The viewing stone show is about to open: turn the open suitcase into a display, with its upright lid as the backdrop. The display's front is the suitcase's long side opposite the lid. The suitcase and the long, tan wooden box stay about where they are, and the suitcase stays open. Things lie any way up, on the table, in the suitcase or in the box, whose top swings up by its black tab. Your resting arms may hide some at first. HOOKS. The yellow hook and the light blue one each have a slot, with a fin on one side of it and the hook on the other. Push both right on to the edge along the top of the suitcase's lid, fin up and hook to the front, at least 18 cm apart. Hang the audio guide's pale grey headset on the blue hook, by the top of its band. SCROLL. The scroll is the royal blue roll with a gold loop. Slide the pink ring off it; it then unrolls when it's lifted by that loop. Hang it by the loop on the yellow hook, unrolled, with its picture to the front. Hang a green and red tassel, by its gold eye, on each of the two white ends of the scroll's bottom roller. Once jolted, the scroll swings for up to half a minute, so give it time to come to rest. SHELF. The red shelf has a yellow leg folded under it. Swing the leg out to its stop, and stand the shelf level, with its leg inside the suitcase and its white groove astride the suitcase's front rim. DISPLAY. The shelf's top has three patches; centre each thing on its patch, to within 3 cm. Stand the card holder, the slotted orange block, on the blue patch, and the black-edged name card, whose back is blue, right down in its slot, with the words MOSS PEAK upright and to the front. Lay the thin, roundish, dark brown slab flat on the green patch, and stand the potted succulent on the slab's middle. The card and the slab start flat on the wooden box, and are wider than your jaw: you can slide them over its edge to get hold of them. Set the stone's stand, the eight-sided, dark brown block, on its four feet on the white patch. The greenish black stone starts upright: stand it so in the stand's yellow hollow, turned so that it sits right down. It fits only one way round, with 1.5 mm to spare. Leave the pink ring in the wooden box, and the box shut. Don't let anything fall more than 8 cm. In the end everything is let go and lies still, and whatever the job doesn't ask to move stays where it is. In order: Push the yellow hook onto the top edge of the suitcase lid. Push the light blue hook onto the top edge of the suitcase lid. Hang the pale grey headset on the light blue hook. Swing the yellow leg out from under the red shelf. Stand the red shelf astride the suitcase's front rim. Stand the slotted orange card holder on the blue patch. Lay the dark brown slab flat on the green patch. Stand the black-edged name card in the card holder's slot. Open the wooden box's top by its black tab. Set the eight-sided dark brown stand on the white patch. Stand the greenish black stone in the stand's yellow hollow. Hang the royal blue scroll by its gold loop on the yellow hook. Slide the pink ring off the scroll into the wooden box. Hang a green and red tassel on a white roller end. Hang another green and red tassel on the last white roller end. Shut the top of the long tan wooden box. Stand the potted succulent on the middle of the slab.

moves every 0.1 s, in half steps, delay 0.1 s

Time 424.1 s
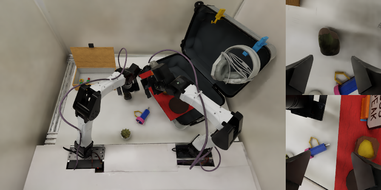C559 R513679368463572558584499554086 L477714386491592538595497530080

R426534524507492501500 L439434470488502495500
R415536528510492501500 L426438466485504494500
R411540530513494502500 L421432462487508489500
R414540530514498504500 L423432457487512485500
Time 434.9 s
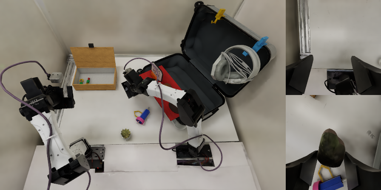C559 R487706381464579549583503556053 L406669341496574567600500506080

R581366464497474527490
R590376456500474525490
R579404457503476521490
R568432462504476516490
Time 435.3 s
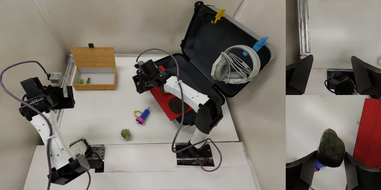C559 R504687376454576545578512561053 L406669341496574567600500506080

R557448467503478514490
R533466481505482513490
R539466487509486511490
R546466488513488511490
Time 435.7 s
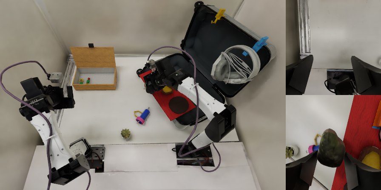C559 R514682371450576541575514565053 L406669341496574567600500506080

R560460489516488512490
R542462497516490512490
R543470508518492508490
R546486516521494504490
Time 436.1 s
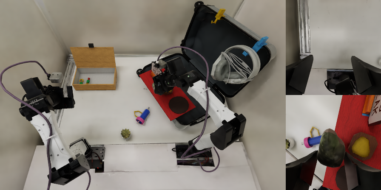C559 R525678369450575544575512565053 L406669341496574567600500506080

R556498519519496501490
R544494521517498502490
R527492528520496503490
R514496533520496503490
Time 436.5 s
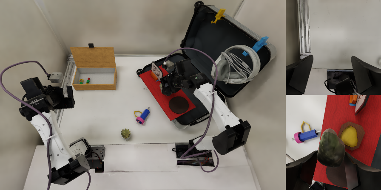C559 R535680369454576547577507563053 L406669341496574567600500506080

R516504537517498502490
R515498542520500503490
R510492542521500504490
R506490543522498506490
